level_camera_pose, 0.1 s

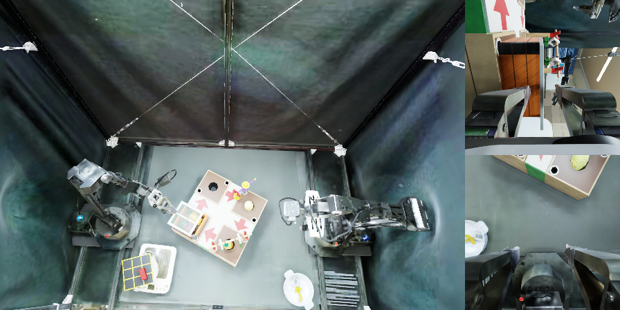R 275 960 209, -21 98 2, 4 -1 100, 50. L -208 1103 265, 88 -1 -47, -1 -100 0, 30. Camera 1244, 2 90 43, 100 -3 0
R569740302479598502504499600050 L448776316588499453499400500030

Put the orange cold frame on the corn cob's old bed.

R569740302478598502504499600051 L448776317589499454499400500029
